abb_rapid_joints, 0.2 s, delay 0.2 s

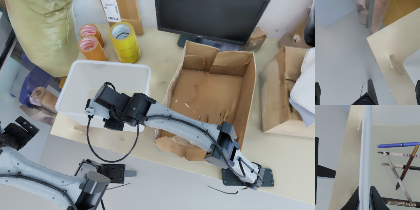R joints 67 130 132 -54 -11 -13, 192 238 196, 5 64 -77, 100 -9 -1, 10. L joints 67 59 85 -86 7 12, 96 484 292, 31 41 -86, 80 -60 0, 98. Camera 2 -4 852, 35 8 -93, 2 -100 -7
T_ROB_R: MoveAbsJ [67.4,129.9,131.6,-53.6,-11.3,-13.4], vmax, fine, tool0;
T_ROB_R: g_MoveTo 9.8;
T_ROB_L: MoveAbsJ [66.8,58.8,85.0,-86.2,6.9,12.0], vmax, fine, tool0;
T_ROB_L: g_MoveTo 98.2;

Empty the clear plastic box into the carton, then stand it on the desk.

T_ROB_R: MoveAbsJ [66.8,128.2,133.3,-50.9,-12.5,-14.0], vmax, fine, tool0;
T_ROB_R: g_MoveTo 0.0;
